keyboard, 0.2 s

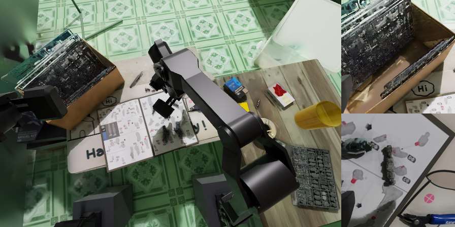R 29 510 219, 8 98 16, 61 -17 77, 86. L -306 304 138, -11 66 75, 99 0 15, 86. Camera 584, 0 96 29, 100 0 0

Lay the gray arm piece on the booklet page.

R> d38 r11 w15 i1 e3 j8
